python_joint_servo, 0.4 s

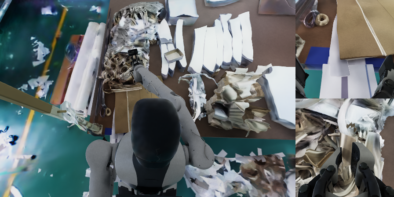R joints 10 -111 -42 -29 47 25 8, 696 136 178, 84 27 -47, 30 -95 0, 15. L joints 171 -96 -96 -122 92 -9 49, 99 264 71, 99 0 -17, 0 -100 1, 121. Camera 22 9 1166, 33 2 -94, 3 -100 -1
right.servo_j([0.172, -1.935, -0.738, -0.513, 0.819, 0.438, 0.145])
right.gripper.move(0.015)
left.servo_j([2.986, -1.679, -1.670, -2.122, 1.602, -0.165, 0.863])
left.gripper.move(0.121)

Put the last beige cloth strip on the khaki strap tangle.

right.servo_j([0.152, -1.954, -0.740, -0.484, 0.817, 0.444, 0.142])
right.gripper.move(0.038)
